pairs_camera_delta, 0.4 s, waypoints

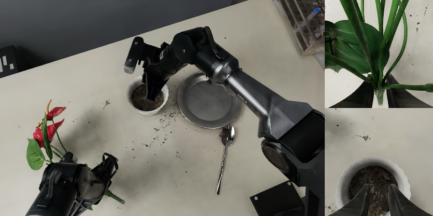R -45 -74 685, -46 23 86, 25 -89 37, 22. L -155 210 657, 8 39 92, 54 -79 29, 15. Camera 749, 0 -38 -92

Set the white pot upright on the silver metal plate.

R: position x=+18 y=-31 z=+1 rotation rx=-7.1 ry=-6.8 rz=+8.8 grip=+1 | L: position x=+8 y=-53 z=-32 rotation rx=+9.7 ry=-1.2 rz=+10.1 grip=-15
